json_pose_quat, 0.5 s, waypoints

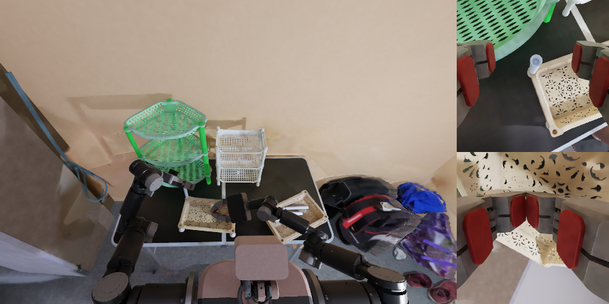R 483 152 20, 18 71 -68, -90 -16 -41, 13. L 574 311 211, 41 -22 -89, -48 -88 0, 106. Camera -77 74 1200, 67 -1 -75, -2 -100 0
{"right": {"position": [0.483, 0.152, 0.020], "rotation": [0.374, -0.750, 0.527, 0.140], "gripper": 0.013}, "left": {"position": [0.574, 0.311, 0.211], "rotation": [0.057, 0.941, -0.239, 0.231], "gripper": 0.106}}

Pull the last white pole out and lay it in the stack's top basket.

{"right": {"position": [0.483, 0.151, 0.018], "rotation": [0.368, -0.752, 0.529, 0.138]}, "left": {"position": [0.573, 0.307, 0.178], "rotation": [0.058, 0.941, -0.239, 0.231], "gripper": 0.065}}
